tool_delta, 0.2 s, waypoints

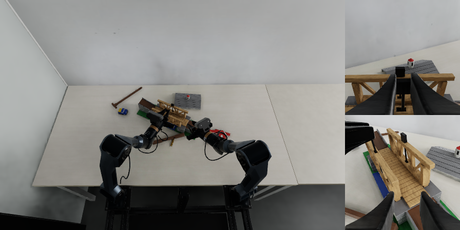R 97 939 522, -57 36 74, 82 12 57, 30. L -41 906 587, 45 12 88, 89 0 -46, 17. Camera 1070, -1 85 53, 100 1 0

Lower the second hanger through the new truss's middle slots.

R500499500500500499501 L499498502500500500496
